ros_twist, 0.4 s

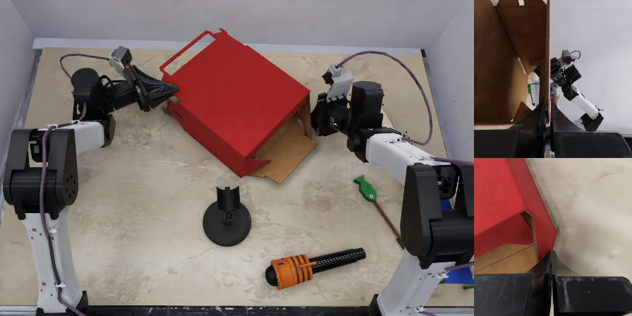R 498 -203 50, 69 46 -56, 42 -88 -21, 0. L 527 145 127, 47 -88 -1, 2 0 100, 2. Camera 13 10 862, 41 -3 -91, 0 -100 3

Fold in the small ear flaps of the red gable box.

right_twist: {linear: {x: 0.012, y: 0.041, z: 0.003}, angular: {x: 0.00, y: -0.01, z: 0.00}}
right_gripper: {position: 0.000}
left_twist: {linear: {x: 0.001, y: 0.000, z: 0.001}, angular: {x: 0.00, y: 0.00, z: 0.01}}
left_gripper: {position: 0.000}
